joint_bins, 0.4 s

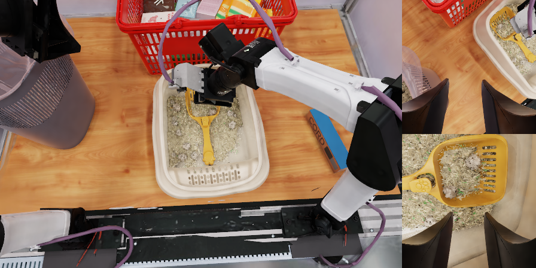R joints 38 103 80 -41 -8 -49, 329 -53 105, 25 37 -90, 97 -7 24, 35. L joints -3 80 112 -76 28 24, 294 219 380, 59 -50 -63, -64 -77 1, 42. Camera -34 5 717, 38 -2 -92, -5 -100 0

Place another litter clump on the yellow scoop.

131 140 147 73 136 122 129 128 128 128 128 128 128 127
